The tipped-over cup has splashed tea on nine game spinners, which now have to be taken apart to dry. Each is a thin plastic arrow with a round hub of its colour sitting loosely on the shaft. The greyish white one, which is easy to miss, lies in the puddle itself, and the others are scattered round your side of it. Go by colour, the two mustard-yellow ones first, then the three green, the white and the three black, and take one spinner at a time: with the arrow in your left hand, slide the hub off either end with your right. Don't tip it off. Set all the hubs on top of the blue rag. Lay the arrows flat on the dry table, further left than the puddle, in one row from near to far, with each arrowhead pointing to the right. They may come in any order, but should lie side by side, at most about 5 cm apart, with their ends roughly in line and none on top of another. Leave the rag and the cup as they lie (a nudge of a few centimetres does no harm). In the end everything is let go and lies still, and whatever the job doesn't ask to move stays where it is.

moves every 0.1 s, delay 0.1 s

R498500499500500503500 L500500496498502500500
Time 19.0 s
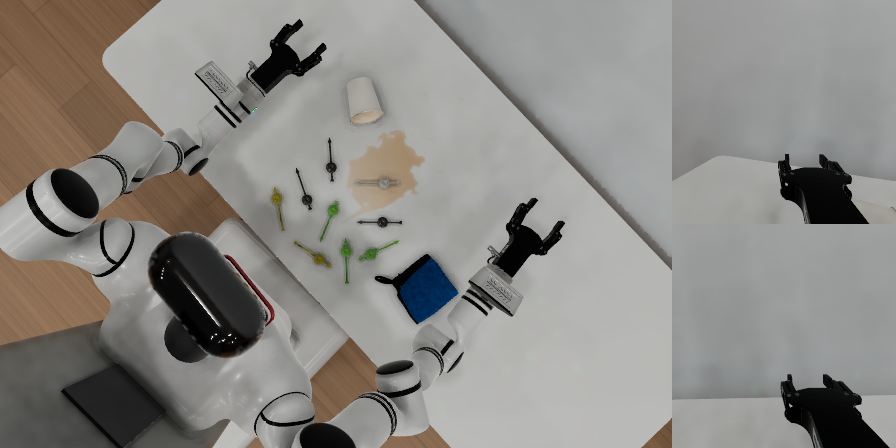C586 R602794277562503578578512438062e528744202 L489795363573497568568486428062e414748293

R496500498500501505500 L499499492495504500500
R494496496501502512500e547460508 L495499486490508501500
R491494495502502517500 L491498481486512502500
R487493493501502521464 L489496474483517504460e443466528
R485494491500503524464 L488496471482519505460e450461526
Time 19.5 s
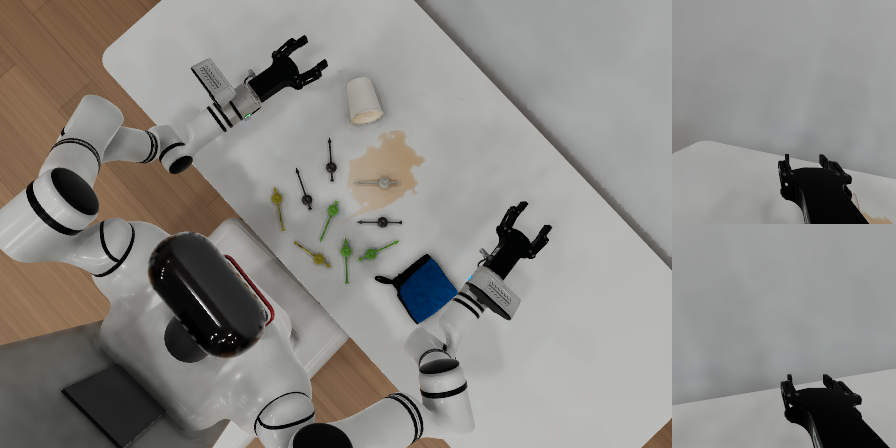C586 R596796275562516577572528436057e543730204 L490795353583508556556472422056e399741302

R484494490500504525475 L487497468484520506463
R485495490499504525493 L489497468485520507483
R483497490499505525500 L492494469488519507493
R484496490498505524500 L494493469490519507500e493465520
R482497490498505525500 L495496467487516508500e495468516
